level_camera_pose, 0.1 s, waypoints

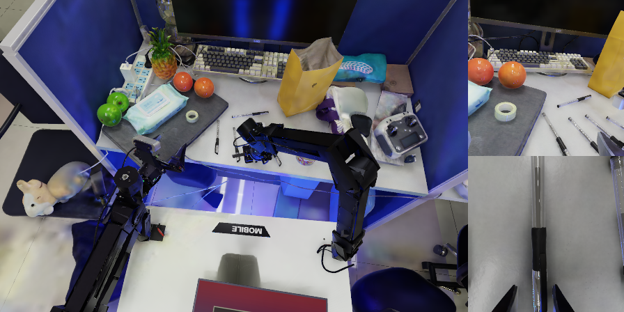R 86 872 468, -5 94 33, 98 -1 18, 24. L -181 715 429, 44 3 90, 89 -17 -42, 89. Camera 894, 1 88 47, 100 -1 0
R521718367495594533598499518024 L455679357544503590589483458089

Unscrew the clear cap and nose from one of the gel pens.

R521720367495594532598499518024
